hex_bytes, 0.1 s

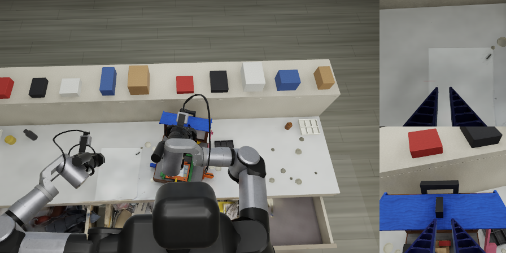R -10 1049 496, 15 60 79, 98 0 -18, 22. L -419 1146 380, -1 86 52, 100 0 2, 18. Camera 1341, 1 91 42, 100 -1 0

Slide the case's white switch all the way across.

7A684F7C57FB766811C70800800800800800800D0E
